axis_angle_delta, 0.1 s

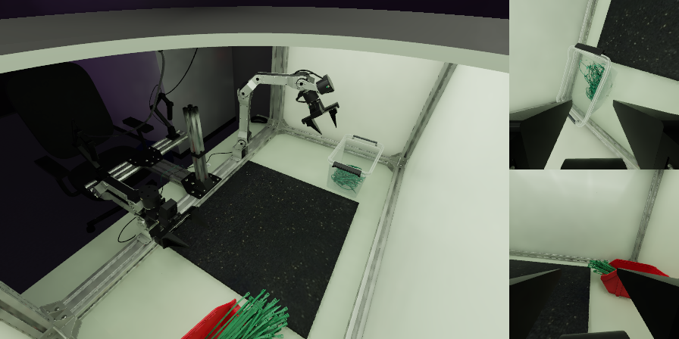R 243 -287 177, 100 3 -6, 4 -99 11, 88. L 404 401 260, 58 8 -81, -76 -31 -57, 66. Camera 632 -569 820, -41 65 -64, 85 53 0

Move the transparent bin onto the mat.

left position: 2.2 2.0 -1.7; rotation: 0.21 0.77 -0.61 6.1; gripper: 6.6
